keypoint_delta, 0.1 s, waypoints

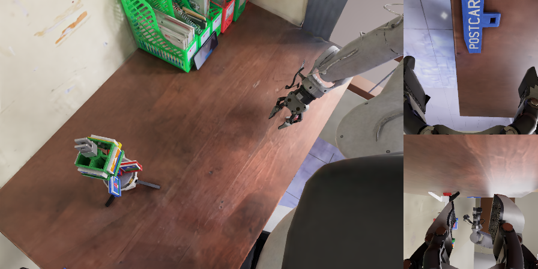R 250 827 365, -58 71 -41, 61 4 -79, 43. L -349 818 -143, 0 100 0, 53 0 85, 113. Camera 903, 0 93 36, 100 0 0

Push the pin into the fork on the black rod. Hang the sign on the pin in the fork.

R582492515522529560494523534 L500500500502500505498500497
